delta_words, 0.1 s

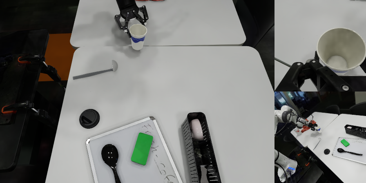R -5 570 579, 35 63 -69, -90 3 -43, 70. Camera 682, -1 89 46, 100 1 0

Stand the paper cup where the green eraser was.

R right 41 down 9 near 36 tipleft 2 open 1
